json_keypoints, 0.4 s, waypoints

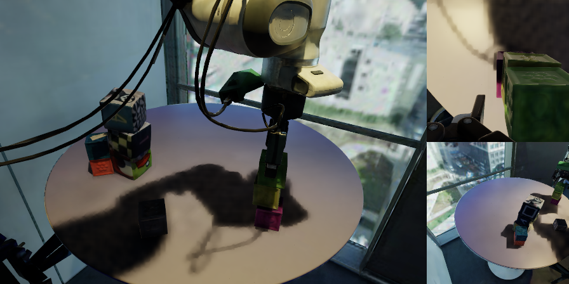R 592 -265 146, -1 1 -100, 95 32 -1, 88. Camera 162 -406 439, 73 48 -49, 56 -83 3
{"arm": {"points": [593.2, -266.8, 266.4, 540.8, -282.7, 146.7, 643.1, -248.1, 146.1]}}

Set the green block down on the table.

{"arm": {"points": [597.7, -268.7, 261.2, 571.7, -277.3, 141.1, 624.1, -259.7, 141.2]}}
